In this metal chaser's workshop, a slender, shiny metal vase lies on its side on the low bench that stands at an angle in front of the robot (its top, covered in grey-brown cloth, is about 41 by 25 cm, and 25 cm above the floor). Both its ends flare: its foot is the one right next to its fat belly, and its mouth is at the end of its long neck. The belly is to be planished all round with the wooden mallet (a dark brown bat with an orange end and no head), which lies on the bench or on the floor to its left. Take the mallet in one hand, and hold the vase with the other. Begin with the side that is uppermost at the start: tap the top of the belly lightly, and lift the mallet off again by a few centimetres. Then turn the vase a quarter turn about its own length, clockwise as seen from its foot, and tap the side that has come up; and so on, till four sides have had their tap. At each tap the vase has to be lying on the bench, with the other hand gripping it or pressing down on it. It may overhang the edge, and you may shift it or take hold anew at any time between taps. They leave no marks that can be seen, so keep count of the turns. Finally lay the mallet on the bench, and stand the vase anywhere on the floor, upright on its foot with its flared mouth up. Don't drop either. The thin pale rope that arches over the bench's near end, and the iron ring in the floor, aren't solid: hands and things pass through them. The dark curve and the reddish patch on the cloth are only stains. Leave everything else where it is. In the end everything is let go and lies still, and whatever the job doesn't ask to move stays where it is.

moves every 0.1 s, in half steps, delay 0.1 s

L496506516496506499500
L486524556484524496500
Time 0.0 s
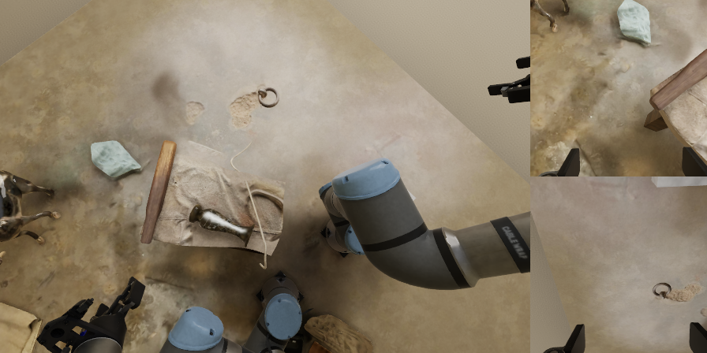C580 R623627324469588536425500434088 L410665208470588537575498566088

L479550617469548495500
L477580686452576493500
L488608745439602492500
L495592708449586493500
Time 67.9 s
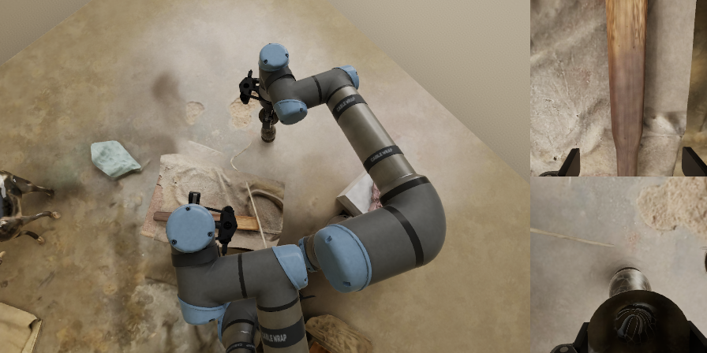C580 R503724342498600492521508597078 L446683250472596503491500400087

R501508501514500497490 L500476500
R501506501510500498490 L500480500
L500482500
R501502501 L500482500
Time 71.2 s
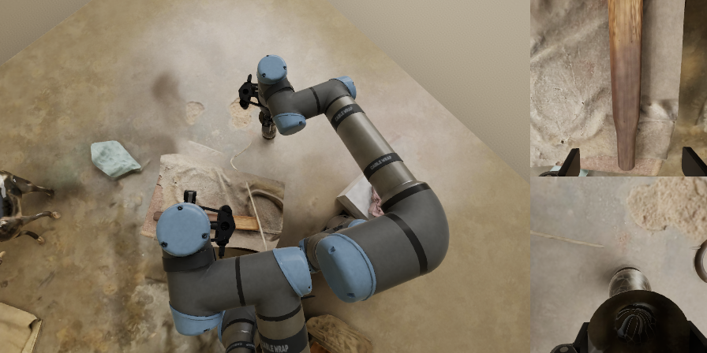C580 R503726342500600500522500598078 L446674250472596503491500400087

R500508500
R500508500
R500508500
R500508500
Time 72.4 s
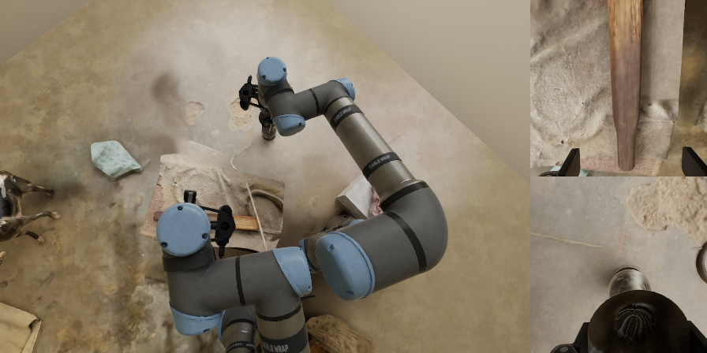C580 R503728342499600500522500598078 L446674250472596503491500400087

hold
R501498499
R501496499
hold
R500496500500500500514
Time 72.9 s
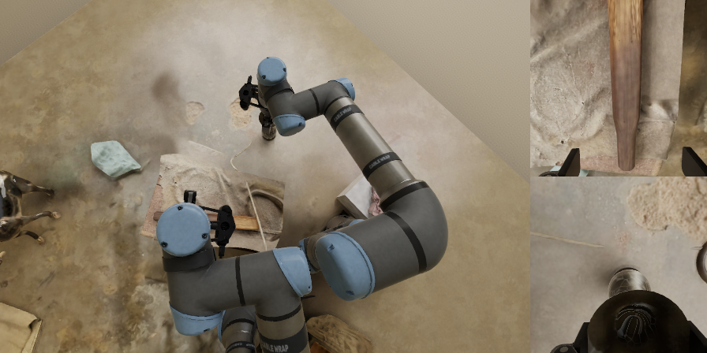C580 R503728342500600500522500598078 L446674250472596503491500400087

R500496500500500500510
R500492500500500500510
R500488500501500501510
R500460500501500501510
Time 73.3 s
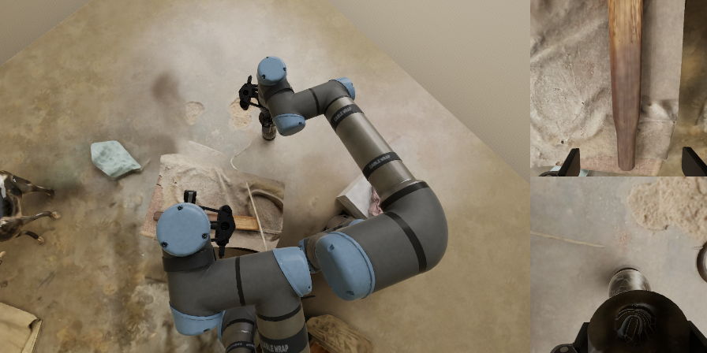C580 R503728342500600500522500598083 L446674250472596503491500400087

R500434500
R500394500
R500362500
R501384499
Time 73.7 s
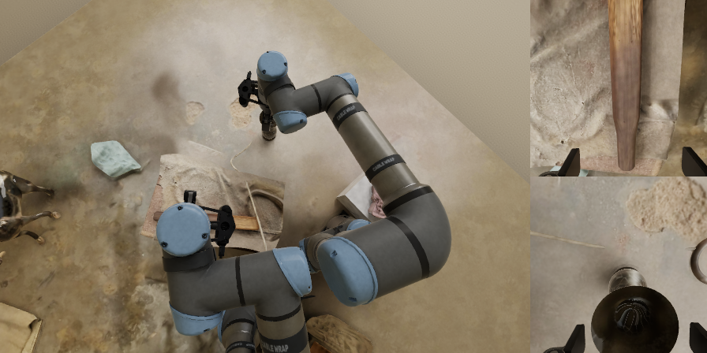C580 R503720342499600501522500598088 L446674250472596503491500400087

R501416499
R501452499
R501476499
R501490499
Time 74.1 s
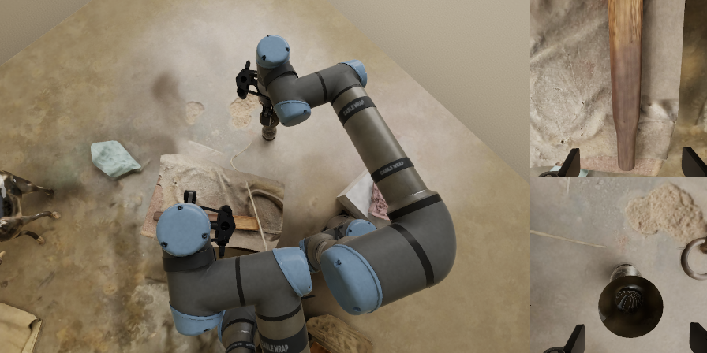C580 R503708342499600501521500598088 L446674250472596503491500400087

hold
hold
R500504500
R500506500
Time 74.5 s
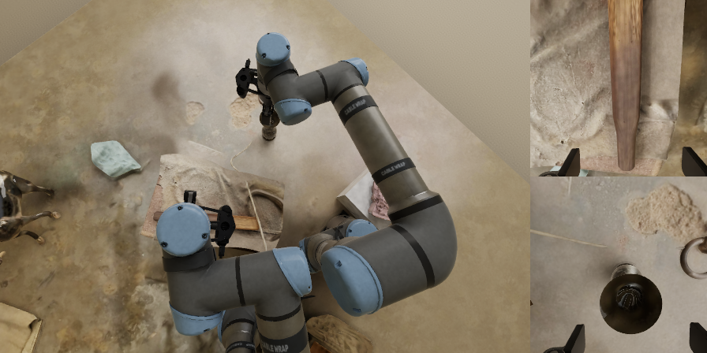C580 R503707342499600501522500598088 L446674250472596503491500400087

R500506500
R501506501
R501506501
R501506501
R500506500
R500506500
R500506500
R500506500
R500506500
R500504500
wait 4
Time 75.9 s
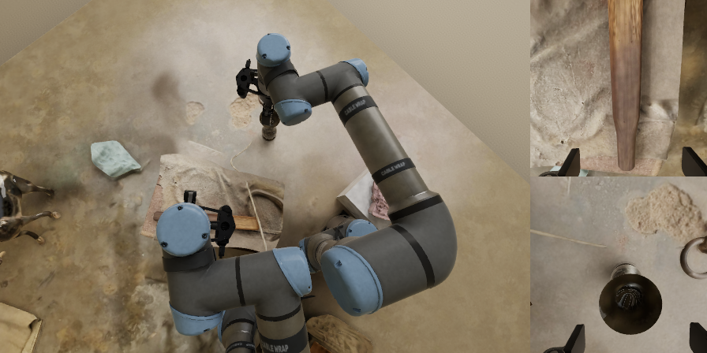C580 R503707342499600501522500598088 L446674250472596503491500400087

hold
hold
hold
hold
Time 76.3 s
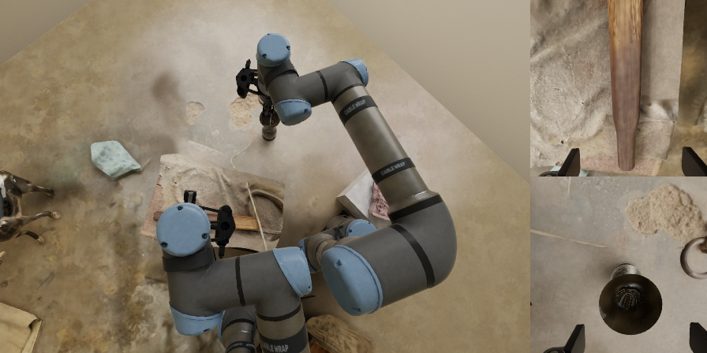C580 R503708342499600501522500598088 L446674250472596503491500400087

hold
hold
hold
hold
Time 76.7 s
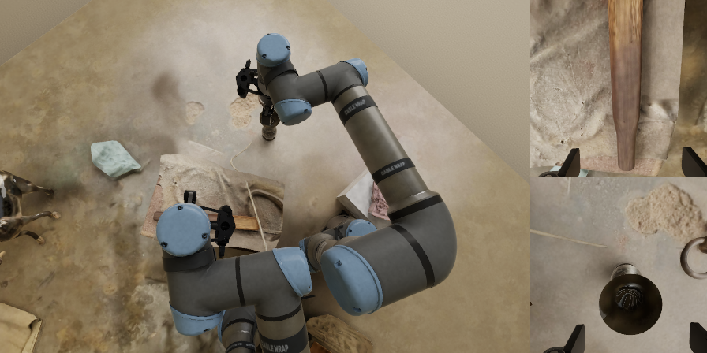C580 R503708342499600501522500598088 L446674250472596503491500400087

done
